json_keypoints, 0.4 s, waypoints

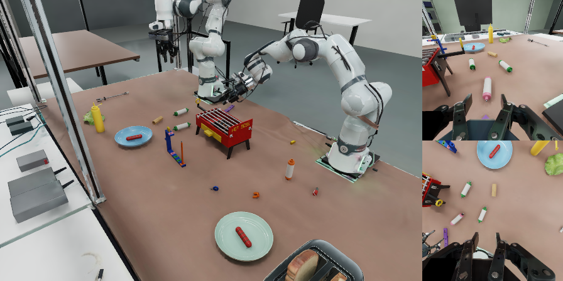R 334 -459 342, -1 0 -100, 42 -91 0, 36. L 105 -243 91, 80 -33 -50, -39 -92 -2, 58. Camera 1126 908 806, -53 -65 -55, -78 63 0
{"right": {"points": [335.1, -459.2, 461.5, 322.4, -433.4, 341.6, 346.4, -484.5, 341.4]}, "left": {"points": [8.4, -203.4, 151.7, 89.5, -278.5, 90.8, 119.6, -206.5, 92.0]}}

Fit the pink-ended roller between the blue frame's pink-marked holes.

{"right": {"points": [333.9, -459.2, 461.6, 322.1, -433.8, 341.7, 345.7, -484.5, 341.6]}, "left": {"points": [19.6, -198.7, 124.5, 99.0, -277.3, 65.9, 130.3, -205.9, 64.4]}}
